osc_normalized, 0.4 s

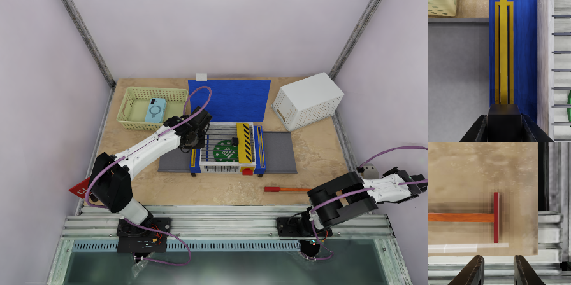R 113 -495 89, 34 -1 -94, -2 -100 0, 20. L 303 119 137, 41 0 -91, 0 -100 0, 20. Camera -166 25 949, 50 1 -87, 0 -100 -1

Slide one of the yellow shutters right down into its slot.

[0.000, 0.000, 0.000, 0.000, 0.000, 0.000, 0.52, -0.017, 0.009, -0.075, 0.008, 0.004, 0.009, 0.83]
